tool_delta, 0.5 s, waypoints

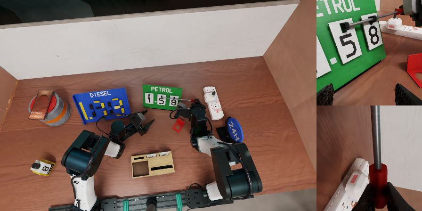R 179 764 397, 14 35 93, 4 -94 35, 14. L -63 797 335, 77 13 62, 63 1 -78, 58. Camera 878, -2 89 45, 100 2 0

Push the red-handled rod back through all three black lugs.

R510500505499503501486 L500500500500500500499
